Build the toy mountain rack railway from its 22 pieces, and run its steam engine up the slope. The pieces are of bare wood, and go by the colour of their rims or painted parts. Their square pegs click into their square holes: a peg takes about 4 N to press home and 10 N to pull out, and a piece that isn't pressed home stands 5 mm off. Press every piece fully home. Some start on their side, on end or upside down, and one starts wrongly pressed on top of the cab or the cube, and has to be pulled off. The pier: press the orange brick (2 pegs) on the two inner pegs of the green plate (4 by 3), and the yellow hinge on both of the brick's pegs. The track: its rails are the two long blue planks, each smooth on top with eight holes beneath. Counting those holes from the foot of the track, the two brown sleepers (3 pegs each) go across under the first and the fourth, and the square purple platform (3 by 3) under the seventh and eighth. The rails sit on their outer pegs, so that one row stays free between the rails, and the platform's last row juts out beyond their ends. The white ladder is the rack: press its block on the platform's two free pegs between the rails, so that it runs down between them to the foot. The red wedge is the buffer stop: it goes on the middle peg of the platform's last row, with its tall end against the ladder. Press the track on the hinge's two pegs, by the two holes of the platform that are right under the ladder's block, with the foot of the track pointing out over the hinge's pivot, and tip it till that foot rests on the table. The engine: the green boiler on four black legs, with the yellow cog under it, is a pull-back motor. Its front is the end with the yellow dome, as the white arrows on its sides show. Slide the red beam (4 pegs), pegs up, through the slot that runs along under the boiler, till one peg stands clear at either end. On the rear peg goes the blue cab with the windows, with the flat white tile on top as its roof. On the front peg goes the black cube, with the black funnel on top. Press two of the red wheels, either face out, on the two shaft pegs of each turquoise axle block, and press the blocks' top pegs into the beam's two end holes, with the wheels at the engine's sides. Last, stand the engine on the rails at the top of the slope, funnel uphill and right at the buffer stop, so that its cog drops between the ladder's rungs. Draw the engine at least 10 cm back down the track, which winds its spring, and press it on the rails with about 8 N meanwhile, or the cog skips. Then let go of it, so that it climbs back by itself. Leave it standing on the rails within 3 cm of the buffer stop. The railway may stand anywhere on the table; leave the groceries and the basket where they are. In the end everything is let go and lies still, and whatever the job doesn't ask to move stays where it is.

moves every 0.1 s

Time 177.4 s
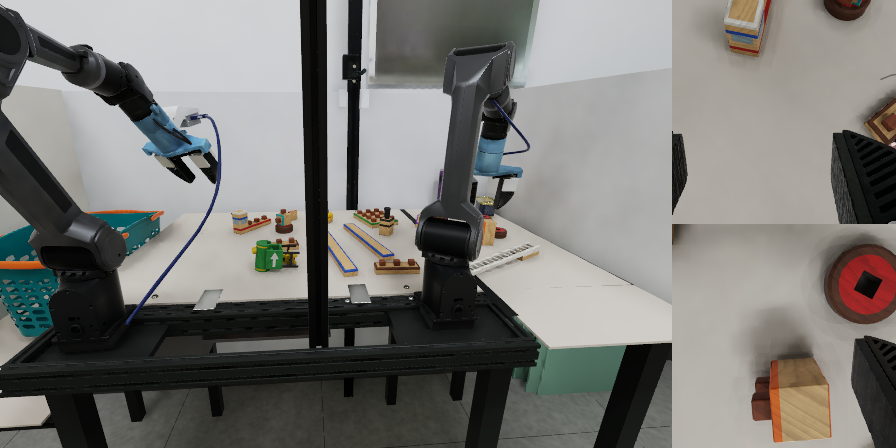C518 R599557466504596527599500484079 L422534440526578558594494466059

R537521516 L470487471502486502500
R537522515501497501500 L470487471502485502500
R535522513502497500500 L472488473501485502500
R531520511502496500500 L474490477501487502500
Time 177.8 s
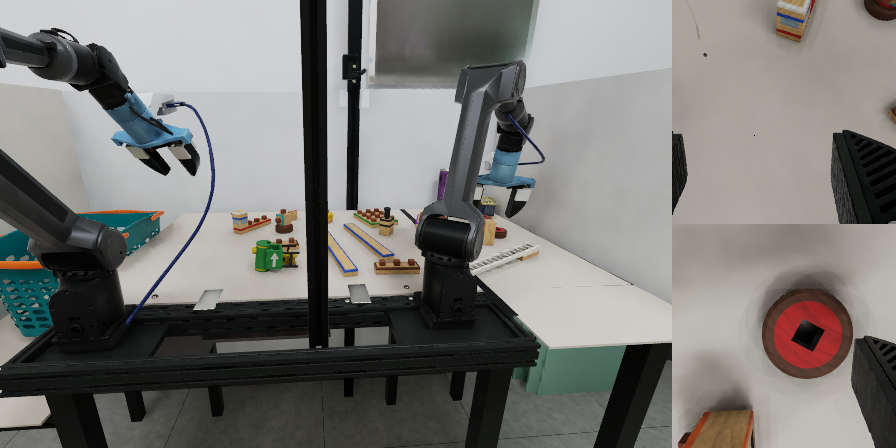C518 R610565470502596528599502486079 L414528431516575564598497480059

R525517509502497500500 L478494481501489501500
R516510506 L482495484500490501500
R508505503 L484496486499491501500
R504501501 L486497488499491501500
